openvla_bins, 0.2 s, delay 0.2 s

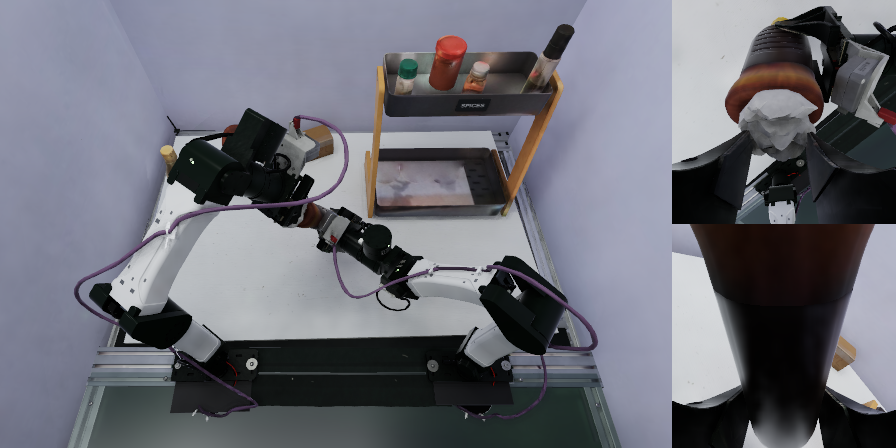R -26 -9 899, -75 -52 41, 54 -84 -8, 54. L -94 -31 738, 42 6 91, 75 54 -38, 49. Camera 949, 0 -51 -86

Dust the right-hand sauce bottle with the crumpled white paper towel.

128 128 128 128 128 127 38 126 127 128 128 127 126 15
